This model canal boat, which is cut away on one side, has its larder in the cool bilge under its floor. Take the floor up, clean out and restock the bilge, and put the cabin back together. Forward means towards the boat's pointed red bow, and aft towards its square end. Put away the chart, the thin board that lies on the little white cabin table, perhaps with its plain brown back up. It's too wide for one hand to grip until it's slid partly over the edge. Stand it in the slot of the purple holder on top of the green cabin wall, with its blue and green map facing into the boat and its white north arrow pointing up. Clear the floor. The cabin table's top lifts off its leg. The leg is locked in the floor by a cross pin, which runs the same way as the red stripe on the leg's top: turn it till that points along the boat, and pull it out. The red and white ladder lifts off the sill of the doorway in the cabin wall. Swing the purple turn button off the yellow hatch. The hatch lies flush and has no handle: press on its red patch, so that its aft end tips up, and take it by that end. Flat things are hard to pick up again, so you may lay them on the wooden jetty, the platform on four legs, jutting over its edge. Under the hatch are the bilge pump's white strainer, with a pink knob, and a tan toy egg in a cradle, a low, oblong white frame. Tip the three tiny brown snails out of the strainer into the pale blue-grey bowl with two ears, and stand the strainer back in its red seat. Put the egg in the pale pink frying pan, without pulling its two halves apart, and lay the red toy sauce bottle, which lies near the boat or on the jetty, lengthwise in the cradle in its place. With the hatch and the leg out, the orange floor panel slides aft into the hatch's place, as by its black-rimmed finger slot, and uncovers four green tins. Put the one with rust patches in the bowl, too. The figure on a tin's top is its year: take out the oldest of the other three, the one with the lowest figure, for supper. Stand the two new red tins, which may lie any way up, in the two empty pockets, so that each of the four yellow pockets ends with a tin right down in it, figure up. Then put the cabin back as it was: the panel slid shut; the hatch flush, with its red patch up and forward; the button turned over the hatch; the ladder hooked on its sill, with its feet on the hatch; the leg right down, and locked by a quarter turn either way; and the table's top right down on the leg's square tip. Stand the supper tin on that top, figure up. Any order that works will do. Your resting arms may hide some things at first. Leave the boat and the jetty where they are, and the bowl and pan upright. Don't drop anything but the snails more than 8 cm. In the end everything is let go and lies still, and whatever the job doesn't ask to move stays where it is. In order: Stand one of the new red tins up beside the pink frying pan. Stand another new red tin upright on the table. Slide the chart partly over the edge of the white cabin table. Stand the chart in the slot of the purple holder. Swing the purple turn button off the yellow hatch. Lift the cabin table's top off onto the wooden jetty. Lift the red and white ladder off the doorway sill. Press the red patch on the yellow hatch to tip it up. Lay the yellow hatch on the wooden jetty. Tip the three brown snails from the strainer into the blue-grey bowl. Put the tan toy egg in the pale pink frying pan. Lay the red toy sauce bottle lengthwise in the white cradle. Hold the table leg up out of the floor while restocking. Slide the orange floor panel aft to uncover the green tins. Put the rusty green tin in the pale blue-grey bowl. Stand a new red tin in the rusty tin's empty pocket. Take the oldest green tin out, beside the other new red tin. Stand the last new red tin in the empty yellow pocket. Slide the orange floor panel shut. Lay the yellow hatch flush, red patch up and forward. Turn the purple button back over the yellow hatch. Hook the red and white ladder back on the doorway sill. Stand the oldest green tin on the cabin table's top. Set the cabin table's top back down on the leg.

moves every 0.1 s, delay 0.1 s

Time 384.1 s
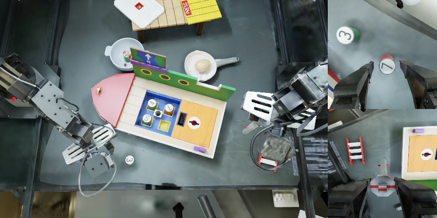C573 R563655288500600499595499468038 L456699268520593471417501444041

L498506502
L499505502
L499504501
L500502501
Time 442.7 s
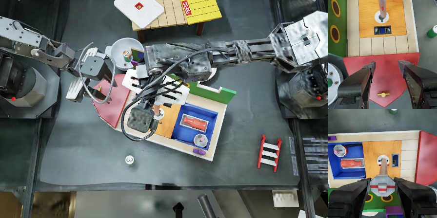C573 R498660303500600499594499466038 L465673312562576480469500405035

R504502503
R502503503
R501502502
R500502502
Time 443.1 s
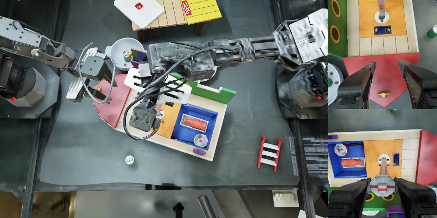C573 R499660303500600499594500466038 L465673312562576480469500405035

R501502501
R500502501
hold
hold
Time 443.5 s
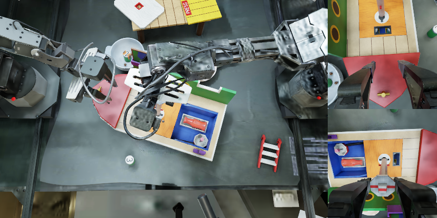C573 R499661304500600499594499466038 L465673312562576480469500405035

hold
R500503500
R501505500
R500507500
R500506500501501501490
R500505500
R500505499
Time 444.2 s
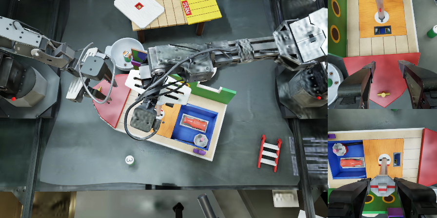C573 R499663304500600500594499466038 L465673312562576480469500405035

R500505498
R499506497
R499505498
R498506498
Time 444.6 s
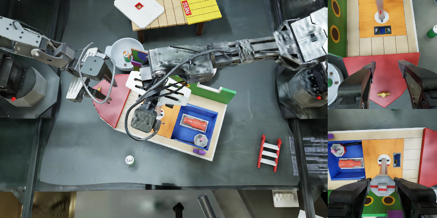C573 R499665304500600500594500466038 L465673312562576480469500405035

R497508498
R497507498
R497509498
R497512497
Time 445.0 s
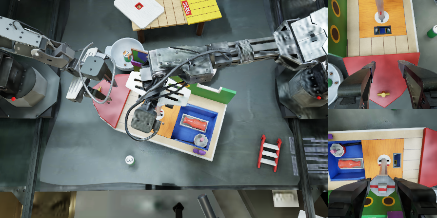C573 R499665304500600500594500466038 L465673312562576480469500405035

R497511497
R497512497
R497514498
R497514498
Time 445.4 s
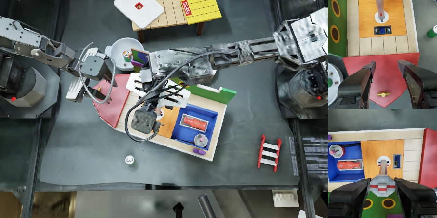C573 R498667303500600499594500466038 L465673312562576480469500405035

R497514498
R497515499
R497515499
R497516499
